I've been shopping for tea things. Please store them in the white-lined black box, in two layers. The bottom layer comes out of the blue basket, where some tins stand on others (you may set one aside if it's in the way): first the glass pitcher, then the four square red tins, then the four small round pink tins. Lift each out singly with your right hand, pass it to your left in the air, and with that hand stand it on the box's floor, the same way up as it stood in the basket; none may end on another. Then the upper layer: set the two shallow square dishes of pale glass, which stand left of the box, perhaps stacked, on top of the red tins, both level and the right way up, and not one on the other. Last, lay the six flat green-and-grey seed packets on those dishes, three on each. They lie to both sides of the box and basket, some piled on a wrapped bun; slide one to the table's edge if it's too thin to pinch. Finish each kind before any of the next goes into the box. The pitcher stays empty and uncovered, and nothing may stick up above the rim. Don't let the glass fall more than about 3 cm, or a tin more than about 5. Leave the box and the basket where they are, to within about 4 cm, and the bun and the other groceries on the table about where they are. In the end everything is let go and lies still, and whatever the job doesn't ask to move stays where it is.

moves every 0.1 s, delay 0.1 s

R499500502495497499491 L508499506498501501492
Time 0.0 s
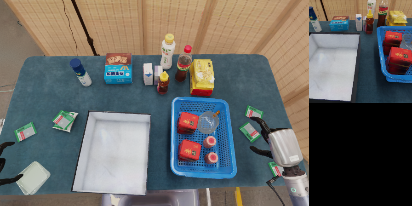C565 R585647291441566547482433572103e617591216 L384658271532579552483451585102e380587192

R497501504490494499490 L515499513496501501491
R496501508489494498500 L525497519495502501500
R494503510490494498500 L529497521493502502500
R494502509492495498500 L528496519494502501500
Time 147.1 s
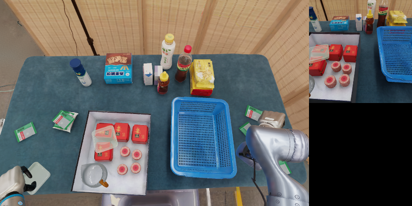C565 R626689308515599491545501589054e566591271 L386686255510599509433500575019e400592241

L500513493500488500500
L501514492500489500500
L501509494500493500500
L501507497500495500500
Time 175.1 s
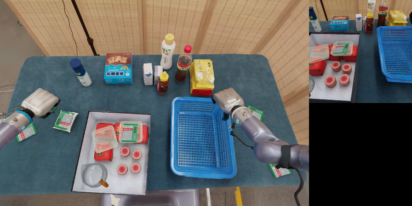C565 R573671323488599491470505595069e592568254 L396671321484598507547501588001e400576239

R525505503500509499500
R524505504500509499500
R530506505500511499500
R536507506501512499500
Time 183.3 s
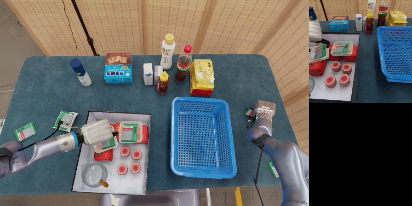C565 R627705330490600500540504592010e587607260 L449684299494599516596501528070e407584247

R501494503501500499494
R501494504
R501494505
R501494506
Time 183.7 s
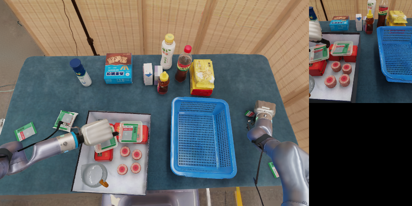C565 R627706329490599500540504592006e587607260 L449684299494598516596501528070e407584246

R501494506
R502494506
R502495504
R502490503
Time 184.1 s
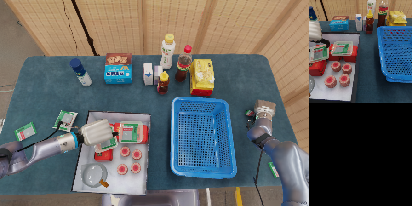C565 R627705330491600501540503592006e587605260 L449684299494598516596501528070e407584246

R500486501
R500479501
R500475501
R501470502 L500491500500497499500
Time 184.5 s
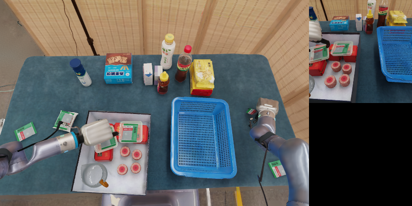C565 R627697330491600501540503592006e588599261 L449684299494598516596501528070e406583246

R501467501 L500483500500494499500
R501479501 L498481502500488497500
R501492501 L496484503499484496500
R499501499 L493487503498481495500
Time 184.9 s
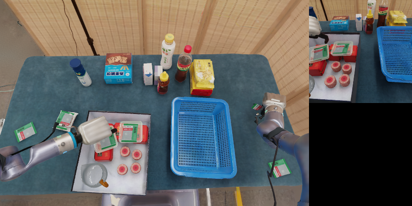C565 R627689330491600501540502592006e589590261 L448677300495599516590498543070e404578243

L491487504499481495500
L489488505499481495500
L487489506499481495500
L486490507499481495500
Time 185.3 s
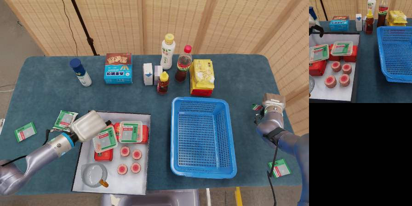C565 R627689330491600501540503592006e589590261 L444673302497599515578493563070e400575239

L485491508498481495500
L483491510499481494500
L482491511500482495500
L481492512500482495500
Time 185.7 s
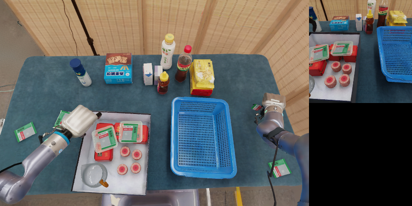C565 R627689330491600501540502592006e589590261 L436669306500599513555489583070e399573237

L481492513500481495500
L480493515500481495500
L480494515500482495500
L479495515500482495500
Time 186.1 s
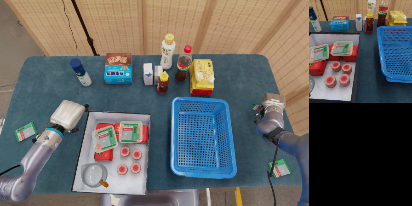C565 R627689330491600501540502592006e589590261 L428667311503599512532487594070e400572238

L479496516500482495500
L479497516500482496500
L479498516500482496500
L480499516500482496500
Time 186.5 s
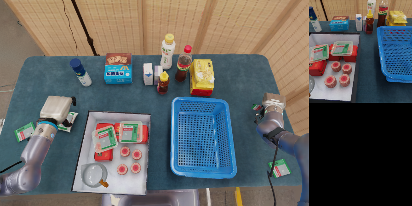C565 R627689330491600501540502592006e589590261 L417666317507599513502487599070e403572241

L479500516500482496500
L481501516501482495500
L480502516501482496500
L482503515500482496500
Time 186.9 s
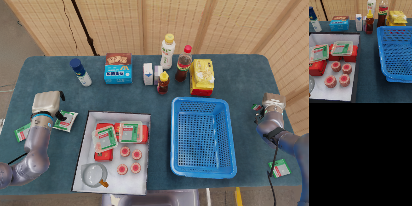C565 R627689330491600501540502592006e589590261 L408667323509598515475488596070e408574245

L483504514500482495500
L485506513500482495500
L485507512500482496500
L488508512500482495500
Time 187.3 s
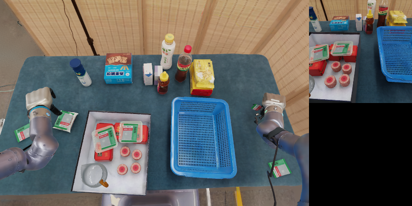C565 R627689330491600501540502592006e589590261 L401668327510598517452490587070e412576249

L489509511500482495500
L491511510500482495500
L493511508500482495500
L497507505500489497500
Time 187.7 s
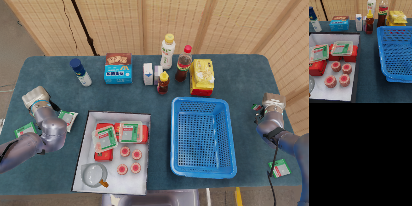C565 R627689330491600501540502592006e589590261 L395673331512597519428495569070e419583253

L499507504501490497500
L497508503500488497500
L498509503500489498500
L500508502501492498500
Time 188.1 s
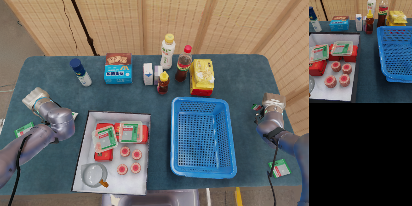C565 R627689330491600501540502592006e589590261 L393675332513597521420498559070e423589255

L501508501500494499500
L500507500500495499500
L501507501500495499500
L500507500500495499500
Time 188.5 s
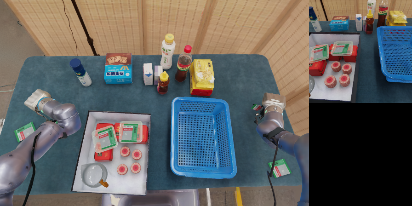C565 R627689330491600501540502592006e589590261 L393678332513597522415499552070e427594256

L501504501501497499500
hold
hold
hold
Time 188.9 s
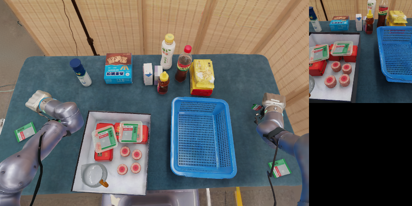C565 R627689330491600501540502592006e589589261 L393680332513597523413500549070e428596256

hold
R492488498500497500499 L503499489500500500509
R484475497500494500499 L505499479500500500509
R489477501501496500499 L501499482498500501506
R484482501502494500499 L498504486
R474484496500491500499 L501511486
